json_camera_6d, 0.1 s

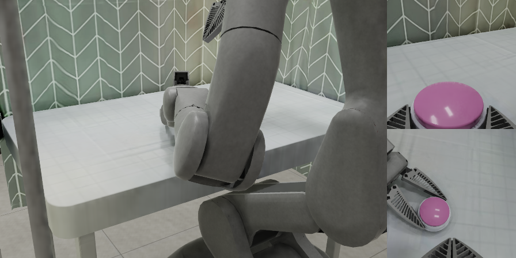R 40 -261 1192, -49 86 17, -59 -46 66, 0. L -39 -42 1194, -5 2 100, 100 -1 5, 79. Camera 427, 1 -93 -36
{"right": {"position": [0.040, -0.261, 1.192], "rotation": [-0.640, -0.222, -0.735, -0.594, -0.464, 0.658], "gripper": 0.000}, "left": {"position": [-0.039, -0.042, 1.194], "rotation": [-0.012, -1.000, 0.015, 0.998, -0.011, 0.055], "gripper": 0.079}}

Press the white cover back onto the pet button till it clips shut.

{"right": {"position": [0.040, -0.260, 1.192], "rotation": [-0.641, -0.223, -0.735, -0.593, -0.464, 0.658], "gripper": 0.000}, "left": {"position": [-0.040, -0.040, 1.196], "rotation": [-0.009, -1.000, 0.012, 0.999, -0.008, 0.053], "gripper": 0.040}}
